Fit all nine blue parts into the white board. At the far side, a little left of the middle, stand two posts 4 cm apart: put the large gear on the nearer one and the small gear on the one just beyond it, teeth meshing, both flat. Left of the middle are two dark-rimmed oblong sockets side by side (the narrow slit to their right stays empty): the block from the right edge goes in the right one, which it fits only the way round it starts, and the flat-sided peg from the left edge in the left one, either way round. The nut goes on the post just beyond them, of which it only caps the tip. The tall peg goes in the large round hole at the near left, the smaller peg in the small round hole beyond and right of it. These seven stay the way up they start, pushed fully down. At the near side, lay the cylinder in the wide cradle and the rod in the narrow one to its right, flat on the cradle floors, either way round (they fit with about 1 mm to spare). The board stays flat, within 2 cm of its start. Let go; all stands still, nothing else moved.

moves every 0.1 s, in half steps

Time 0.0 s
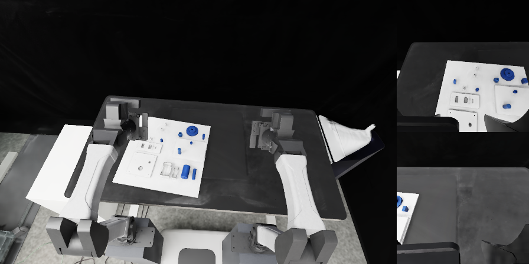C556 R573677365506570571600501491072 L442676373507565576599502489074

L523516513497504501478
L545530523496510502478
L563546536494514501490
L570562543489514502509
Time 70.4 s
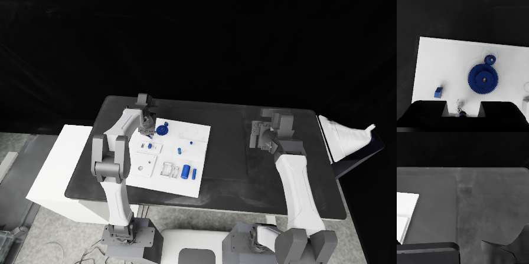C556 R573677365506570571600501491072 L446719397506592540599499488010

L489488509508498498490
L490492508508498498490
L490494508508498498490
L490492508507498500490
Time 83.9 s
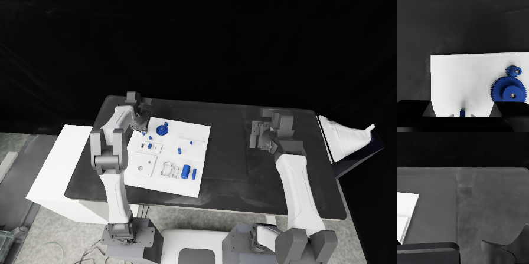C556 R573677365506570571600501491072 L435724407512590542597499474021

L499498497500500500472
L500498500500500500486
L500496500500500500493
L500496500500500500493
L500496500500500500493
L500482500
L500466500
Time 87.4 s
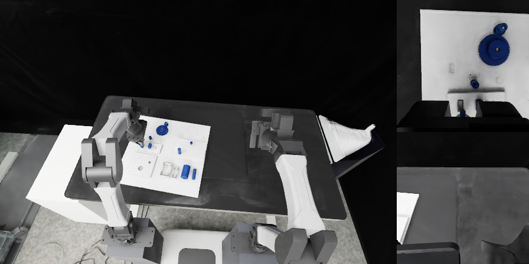C556 R573677365506570571600501491072 L436720386515594530597491478007

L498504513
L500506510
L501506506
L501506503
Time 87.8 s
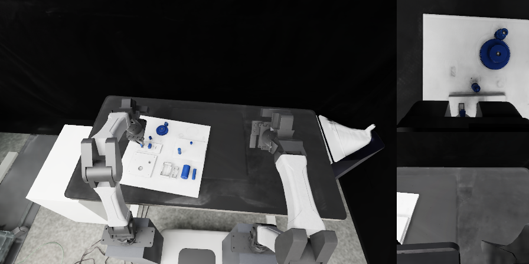C556 R573677365506570571600501491072 L436721387516594532597490479007

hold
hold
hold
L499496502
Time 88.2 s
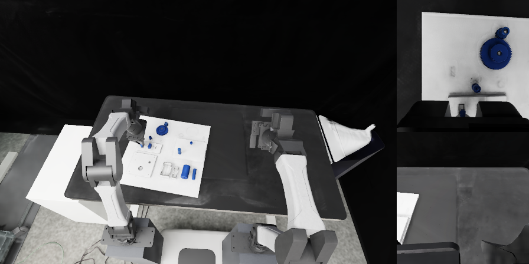C556 R573677365506570571600501491072 L436721387516594531597490479007

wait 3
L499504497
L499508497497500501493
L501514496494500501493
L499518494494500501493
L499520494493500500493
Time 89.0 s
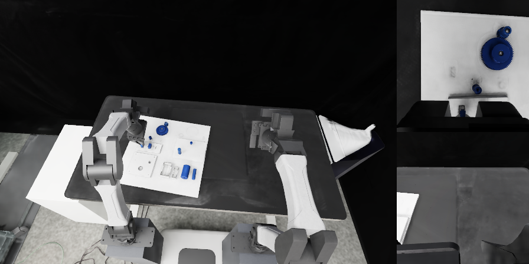C556 R573677365506570571600501491072 L436722387516594530597490479007

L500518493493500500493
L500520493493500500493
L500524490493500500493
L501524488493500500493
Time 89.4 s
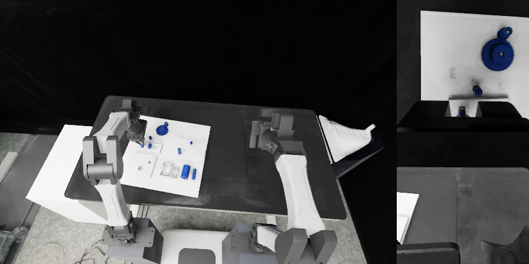C556 R573677365506570571600501491072 L436723388516594530597490480007

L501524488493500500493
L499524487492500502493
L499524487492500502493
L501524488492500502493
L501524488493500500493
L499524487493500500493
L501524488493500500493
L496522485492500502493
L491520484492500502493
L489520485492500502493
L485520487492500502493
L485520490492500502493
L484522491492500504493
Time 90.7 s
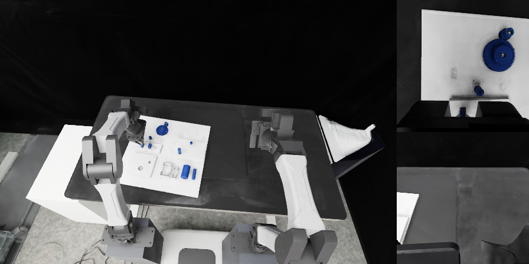C556 R573677365506570571600501491072 L436723388518594530597487480007

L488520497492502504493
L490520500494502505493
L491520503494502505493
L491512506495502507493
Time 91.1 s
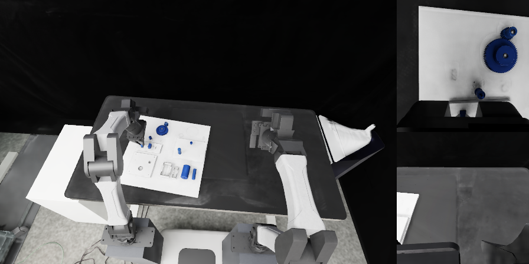C556 R573677365506570571600501491072 L436725388519594527597486481007

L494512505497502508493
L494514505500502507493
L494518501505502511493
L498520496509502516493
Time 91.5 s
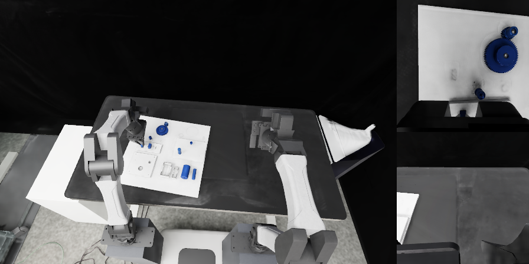C556 R573677365506570571600501491072 L436725388519594527597486481007

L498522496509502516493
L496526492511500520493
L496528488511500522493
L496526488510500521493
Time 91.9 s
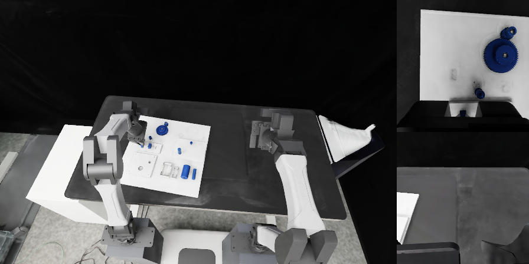C556 R573677365506570571600501491072 L436725388515593533598492480007

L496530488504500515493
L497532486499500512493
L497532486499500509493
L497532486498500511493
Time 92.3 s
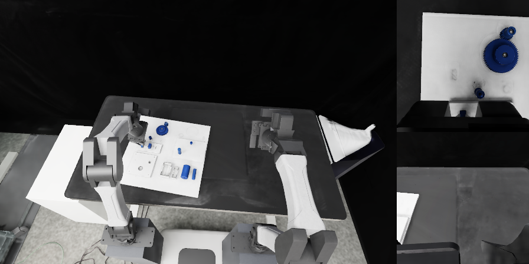C556 R573677365506570571600501491072 L436725388513593535598494480007

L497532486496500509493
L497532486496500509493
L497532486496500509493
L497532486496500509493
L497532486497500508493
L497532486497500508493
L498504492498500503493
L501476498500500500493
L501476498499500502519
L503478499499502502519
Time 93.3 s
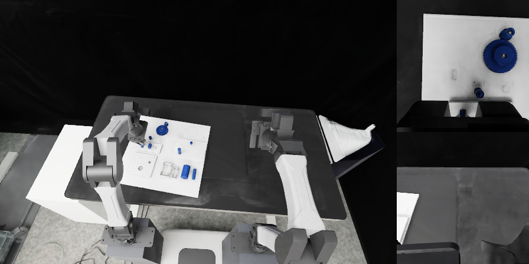C556 R573677365506570571600501491072 L436724389513593536598495480018

L501484498499502502518
L501492491
L502496487
L502496487
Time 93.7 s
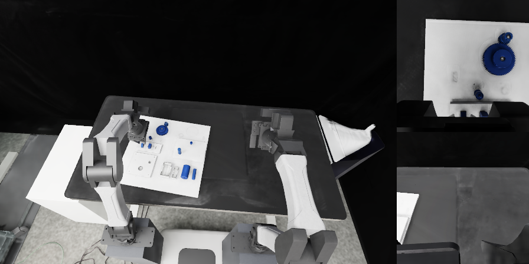C556 R573677365506570571600501491072 L436723389513592536598495480027

L502496489
L501470488
L500444490
L497416491
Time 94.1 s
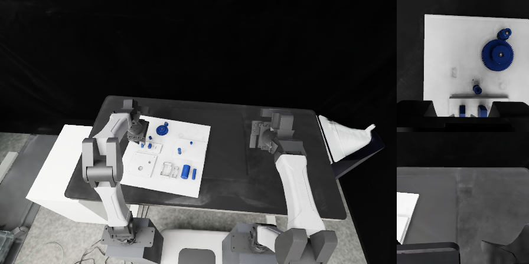C556 R573677365506570571600501491072 L436720388513594533598494480027

L495396489
L516396484
L536402479
L560424476504502501505
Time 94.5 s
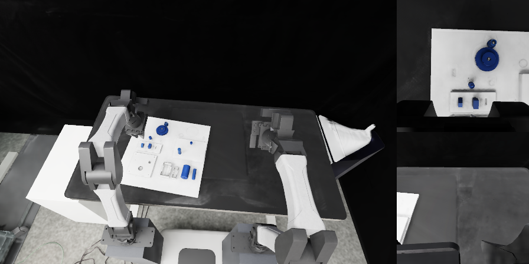C556 R573677365506570571600501491072 L437709388513593534598494480027

L583444477504504501505
L587454479504504501500
L586462484506508502500
L583464489511510502500
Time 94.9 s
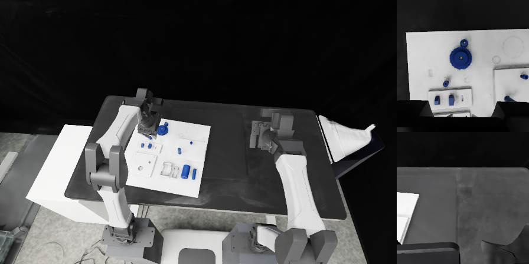C556 R573677365506570571600501491072 L452704385515594532596493473031

L582470490513512502500
L583472492514514500500
L584472494514514500500
L583472499517514500500
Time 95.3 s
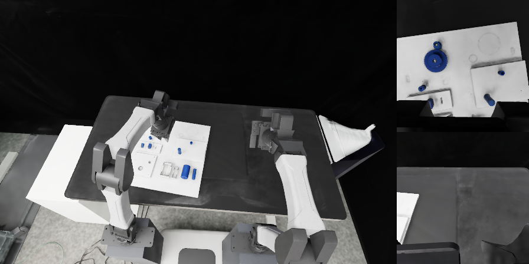C556 R573677365506570571600501491072 L467704382518594530592495462031

L585470503520514499500
L589474505520516499500
L590476511519516496500
L585494522519512496500
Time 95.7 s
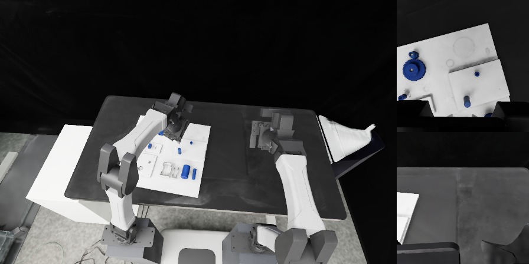C556 R573677365506570571600501491072 L481701379522592532587497451031

L573514528517508497500
L561532532513506499500
L550534529510504500500
L535518527511502498500
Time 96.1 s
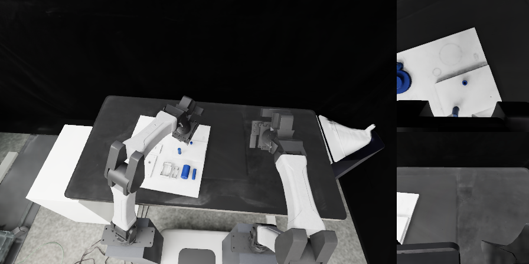C556 R573677365506570571600501491072 L489706380523592532585498447031

L526512530512500496500
L522510532512498496500
L520518531509498497500
L518522527508498498500
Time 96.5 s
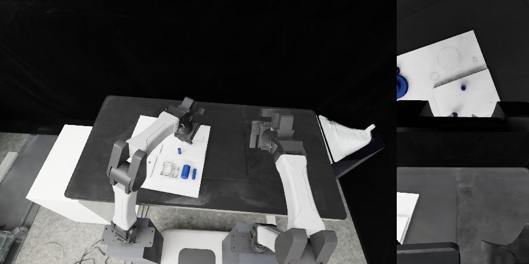C556 R573677365506570571600501491072 L491708382523591533584498447031

L516520526508498498500
L516516526509498497500
L517518524509498497500
L514518522508498498500
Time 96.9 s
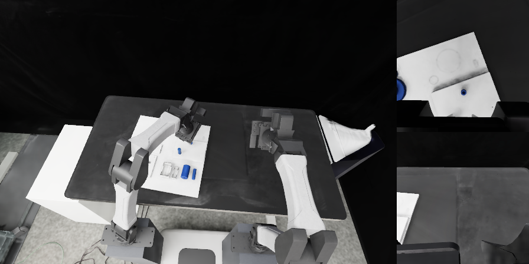C556 R573677365506570571600501491072 L492710384524591534585498447031

L513516516507498497500
L510514514506498499500
L509512511
L509512511
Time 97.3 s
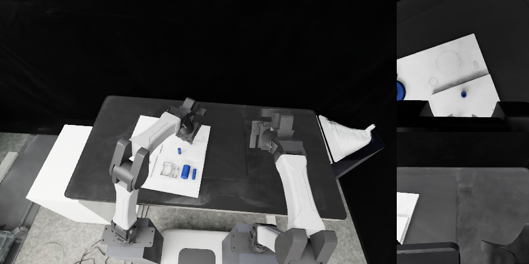C556 R573677365506570571600501491072 L492711385524591535585498447031

L509512511
L507510507
L505508503
L501508498
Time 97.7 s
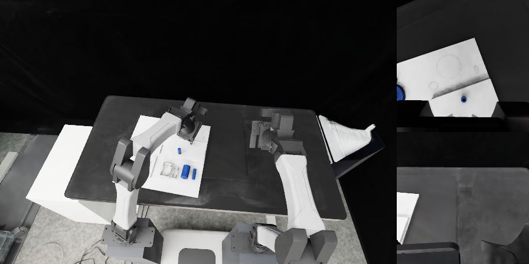C556 R573677365506570571600501491072 L493711387524589538585499447031

L499508494
L497506493
L498502496
hold
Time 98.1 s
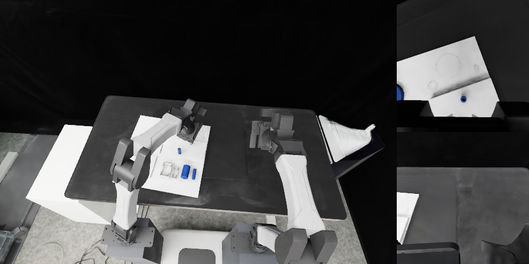C556 R573677365506570571600501491072 L493712386524590537585499447031

hold
L504514505
L509526511
L511532512
L511532512
L511526512
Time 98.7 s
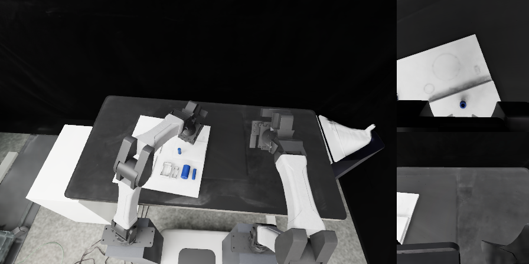C556 R573677365506570571600501491072 L494717387523590536585499447031

L510518514
L507516512
L506514509
L506514509
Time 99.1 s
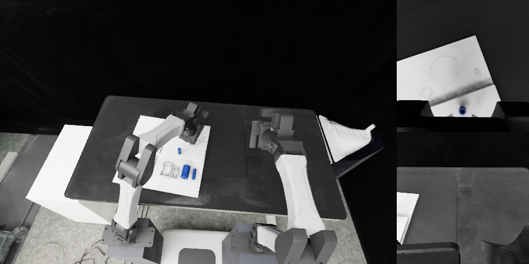C556 R573677365506570571600501491072 L495719389524590537585499447031

L505518511
L506518509
L504514508
L504506505
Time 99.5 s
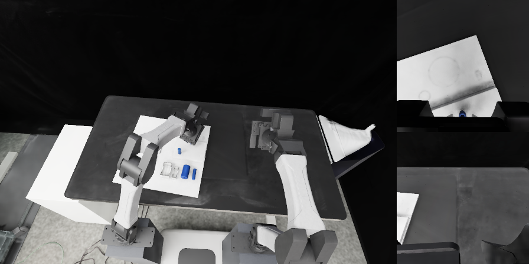C556 R573677365506570571600501491072 L496722390523590536585499447031

L502500504
L502500504
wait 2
L501500503500500500468
L502500501500500500468
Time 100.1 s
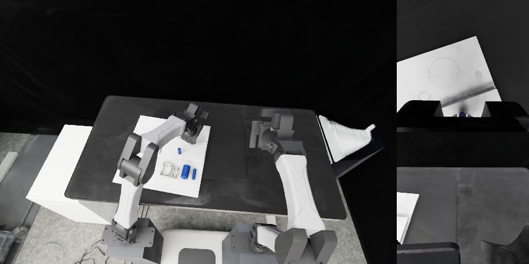C556 R573677365506570571600501491072 L496722390523590537585499447013

L502500501500500500482
L502500501500500500491
L502500501500500500491
L502500501500500500491
L502484501
L502470501
L502448501
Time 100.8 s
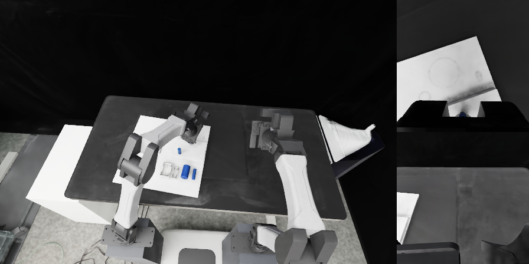C556 R573677365506570571600501491072 L496721390523590537585500447009

L500428500
L500414500
L500408500
L490404486
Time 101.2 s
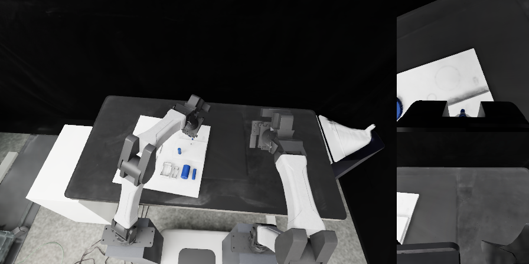C556 R573677365506570571600501491072 L498710393525589539585500447009

L482404473493500503491
L451432454491492503491
L425458444491486503491
L407476434492480504491
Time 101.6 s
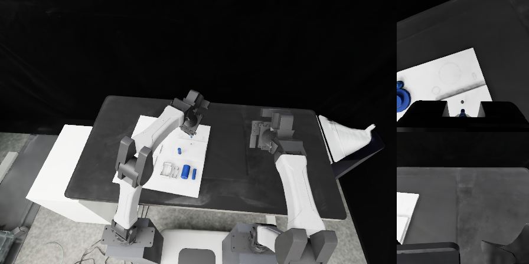C556 R573677365506570571600501491072 L494705388523590537586499449009

L395474438496476502491
L395464452503474499491
L402462462508474496491
L408464471511476495491
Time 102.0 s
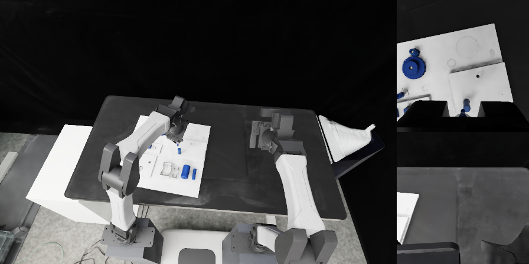C556 R573677365506570571600501491072 L479705379516593534592499460009

L411468471512476496491
L413472472512476496491
L412474469512476496491
L412476469512476496491
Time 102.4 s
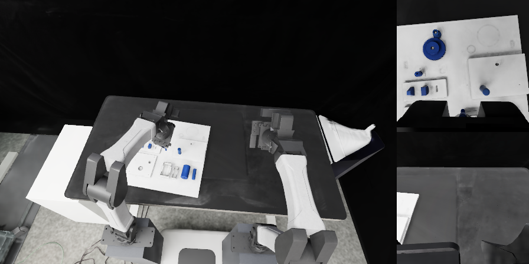C556 R573677365506570571600501491072 L466705373512592536596499471009

L414478470512476496491
L418496471511482498491
L427510472511486498491
L437520476509492497491
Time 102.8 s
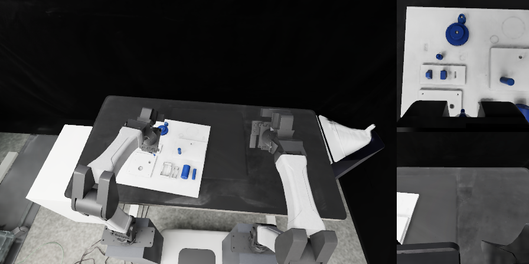C556 R573677365506570571600501491072 L453708367508592538598499482009

L457508488511498498491
L472504498514502497491
L482504505514506497491
L484504501514506497491
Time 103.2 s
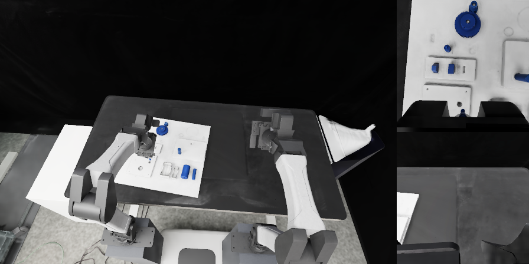C556 R573677365506570571600501491072 L449714365506592538599500484009

L486504503512504496491
L491502503512504496491
L494498505512506496491
L494490505512506496491
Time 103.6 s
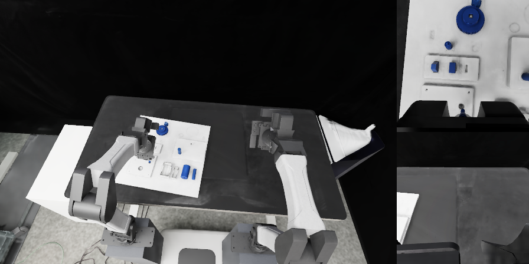C556 R573677365506570571600501491072 L448717365506592539599500484009

L494490505509504497491
L495494504509504497491
L494500501508504496491
L494504498507504497491
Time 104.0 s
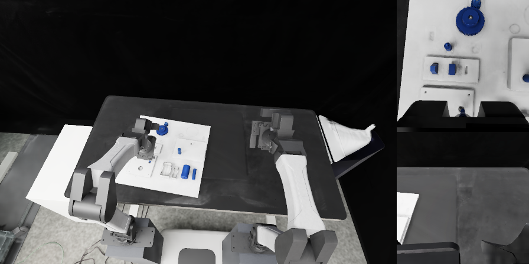C556 R573677365506570571600501491072 L448719365506591540599500484009

L493498500507504497491
L493492503507504497491
L494490501507504497491
L493490500505504496491
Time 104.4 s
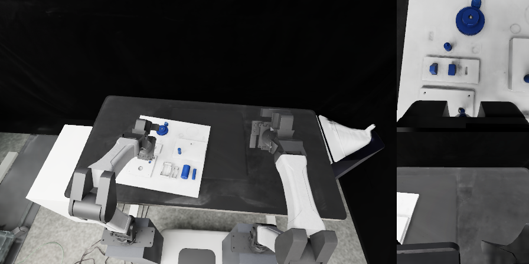C556 R573677365506570571600501491072 L448719365506591541599500484009

L494490498505504496491
L494492498504504498491
L495490497504504498491
L498488499504504498491
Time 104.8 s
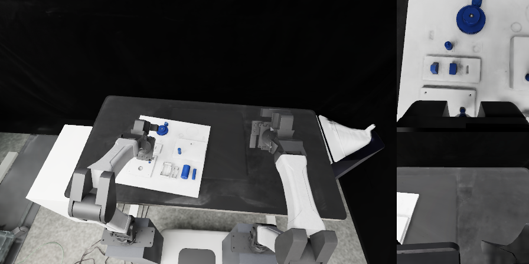C556 R573677365506570571600501491072 L447719365507591541599500483009

L499488502
L500494500
hold
hold
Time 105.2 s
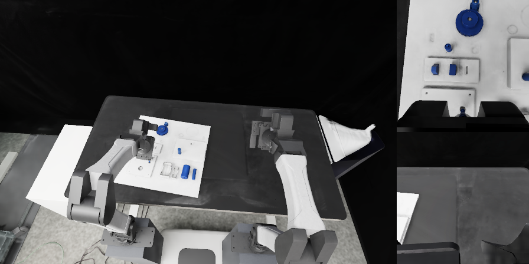C556 R573677365506570571600501491072 L447718365509590542598499482009

hold
L501504498
L499508497497500501491
L499512497
L499516497494500501491
L499518497493500503491
L499522497492500502491
L499528497492500502491
L501536496492500502491
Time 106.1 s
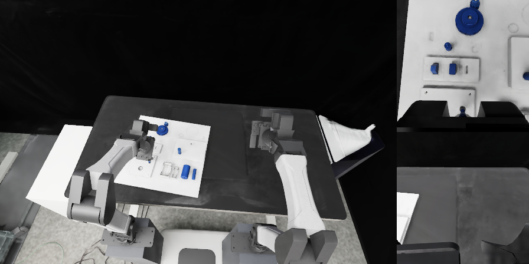C556 R573677365506570571600501491072 L447719365509590542598499482009

L501534496492500502491
L499534494493500503491
L499534497494500501491
L499538494494500501491
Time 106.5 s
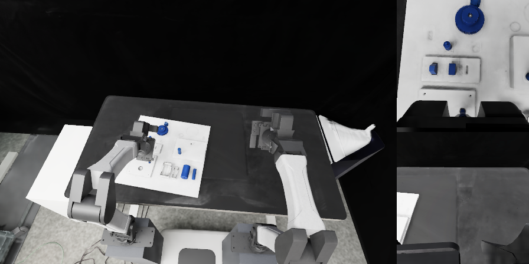C556 R573677365506570571600501491072 L447721365509590542598499482009

L499538494492498502491
L499538494492498502491
L499536494492498502491
L500534493492498502491
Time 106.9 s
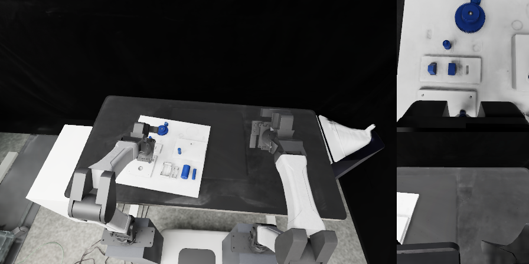C556 R573677365506570571600501491072 L447722365509590543598499482009

L500534493492498502491
L500534493492498502491
L498534492490498500491
L498534492490498500491
L498534492490498500491
L498534492492498502491
L498534492490498500491
L499514494494500501491
L500496500500500500491
L500496500500500500519
L501498498500500500519
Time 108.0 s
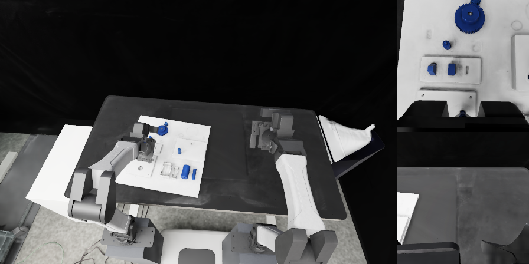C556 R573677365506570571600501491072 L447722365509590543598499482020

L499498497500500500517
L498498499
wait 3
L499480494
L498460492
